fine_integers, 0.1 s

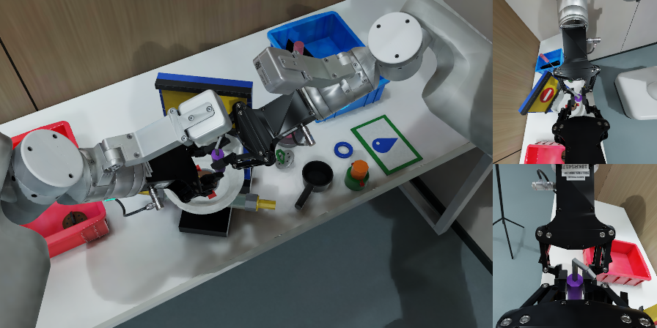R 505 104 293, 15 87 -48, 96 -1 28, 16. L 513 122 271, 19 -74 -65, -96 0 -29, 33. Camera 151 252 830, 50 -26 -83, -46 -89 0
50516,10441,29325,-15120,-17675,-11935,1587,51283,12244,27118,16804,-19225,10573,3286

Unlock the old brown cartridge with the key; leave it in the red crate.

50516,10441,29325,-15124,-17673,-11938,0,51604,10888,25762,16723,-19164,10513,3398
